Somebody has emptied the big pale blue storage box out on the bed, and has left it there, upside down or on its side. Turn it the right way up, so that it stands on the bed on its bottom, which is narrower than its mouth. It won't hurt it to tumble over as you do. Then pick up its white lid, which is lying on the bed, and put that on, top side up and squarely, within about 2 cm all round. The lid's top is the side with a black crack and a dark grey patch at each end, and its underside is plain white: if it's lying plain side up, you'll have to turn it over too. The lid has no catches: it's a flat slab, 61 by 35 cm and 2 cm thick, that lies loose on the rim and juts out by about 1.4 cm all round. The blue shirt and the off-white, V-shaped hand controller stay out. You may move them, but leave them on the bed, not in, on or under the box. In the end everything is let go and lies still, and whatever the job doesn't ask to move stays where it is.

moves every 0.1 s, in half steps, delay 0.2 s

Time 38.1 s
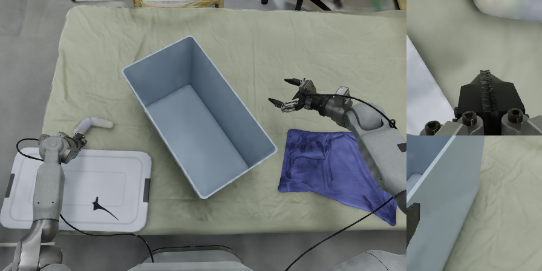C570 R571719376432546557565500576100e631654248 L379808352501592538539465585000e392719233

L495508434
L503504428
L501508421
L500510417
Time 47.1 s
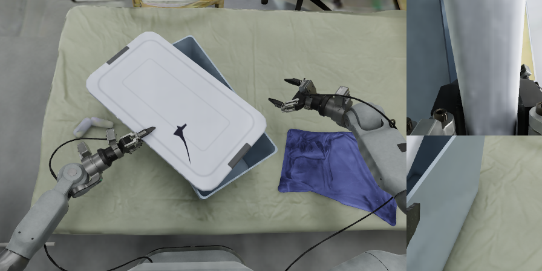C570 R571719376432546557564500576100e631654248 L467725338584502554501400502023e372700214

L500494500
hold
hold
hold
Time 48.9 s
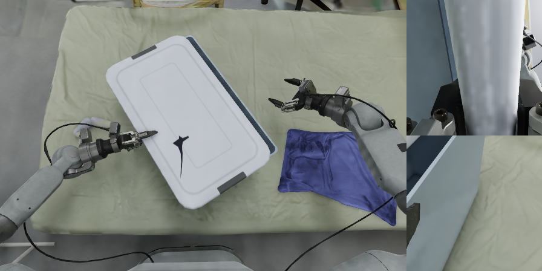C570 R571719376432546557564500576100e631654248 L469726334596501528500400501023e367683237

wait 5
L499512501
L500524503
L501522501499498501524
L500512500499498501524
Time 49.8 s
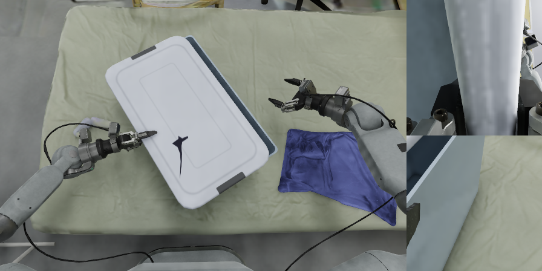C570 R571719376432546557564500576100e631654248 L469728334596501528500400501023e367683238

L500504497500500500520
L499510496499500501506
L499514499e500494506
L499516499e500494506
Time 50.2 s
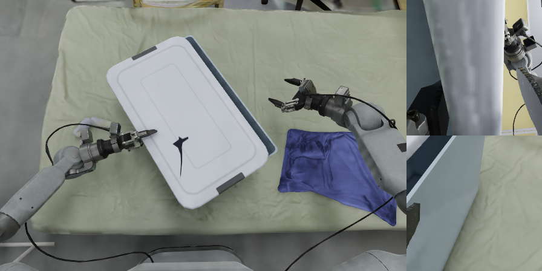C570 R571719376432546557564500576100e631654248 L469727335596499529499400500045e368684238

L497510497
L476504488499494501500
L456504480500488500500
L439504469500482500500
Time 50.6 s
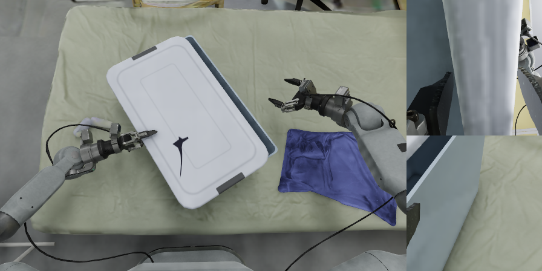C570 R571719376432546557564500576100e631654248 L468729334595501531500400501045e366681236

L436504463499480499500
L441504463497482500500
L454506467497486500500
L473480485499484499500
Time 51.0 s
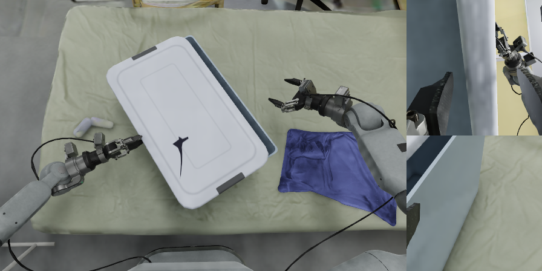C570 R571719376432546557564500576100e631654248 L454729329590501544501400501045e362674227

L487458502499478499500
L527466515499488499500
L556490523
L563496533
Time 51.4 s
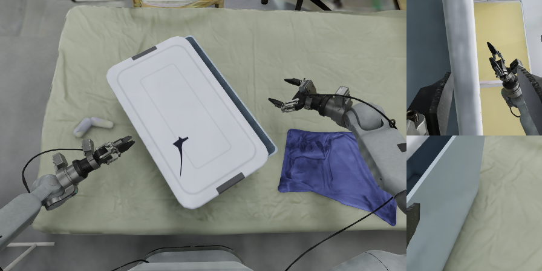C570 R571719376432546557564500576100e631654248 L451724329584502555501400502045e360669222

L557496536
L553494532
L546494527
L524494515
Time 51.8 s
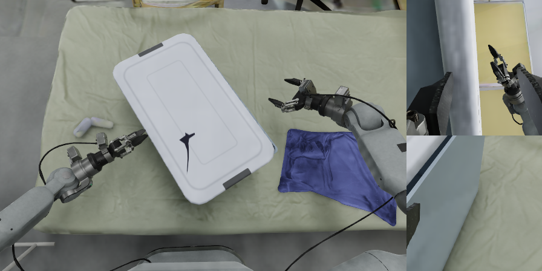C570 R571719376432546557564500576100e631654248 L463724336584501554500400502045e362674226

L509496506
L477500486500500500508
L456500471500498500508
L426506453499494501536
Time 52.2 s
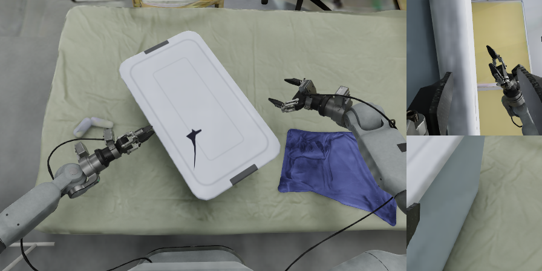C570 R571719376432546557564500576100e631654248 L465723337584500554500400501046e362675228

L414508439499490501532
L424510446499490501539
L444510454497494500523
L473506476497498500513
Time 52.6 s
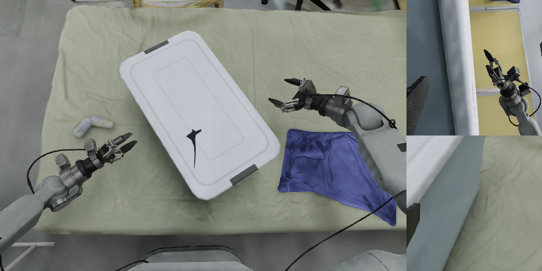C570 R571719376432546557564500576100e631654248 L448723327581500559500400500087e359666220

L491508492
L501504499
hold
L501502499
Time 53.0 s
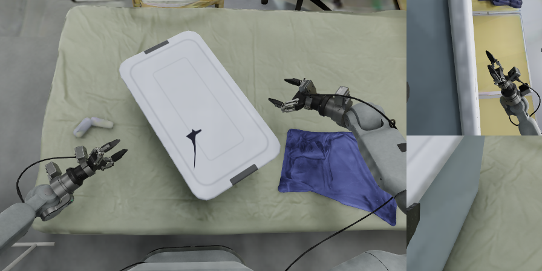C570 R571719376432546557564500576100e631654248 L445723324580501559500400501100e359662217

L501502499
hold
hold
hold
hold
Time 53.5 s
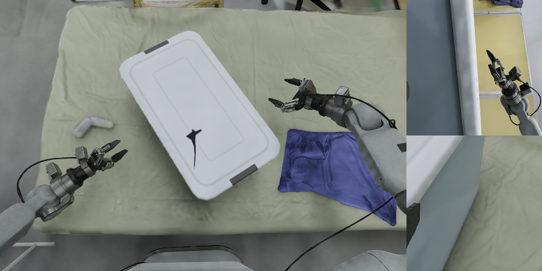C570 R571719376432546557564500576100e631654248 L445724324580501559500400502100e359662217

hold
hold
hold
hold
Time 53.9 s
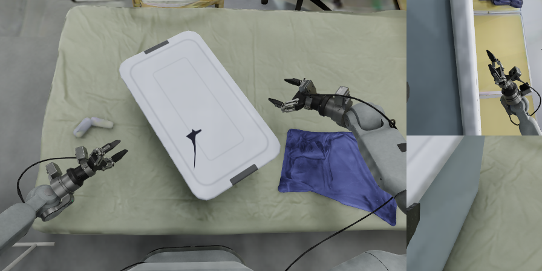C570 R571719376432546557564500576100e631654248 L445724324580501559500400502100e359662217

hold
hold
hold
hold
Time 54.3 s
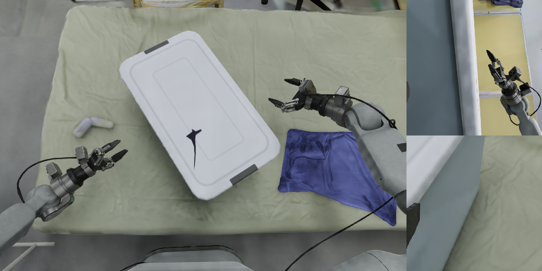C570 R571719376432546557564500576100e631654248 L445724324580501559500400502100e359662217

hold
hold
hold
hold
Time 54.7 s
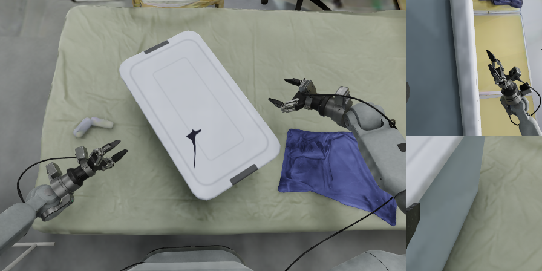C570 R571719376432546557564500576100e631654248 L445724324580501559500400502100e359662217

done
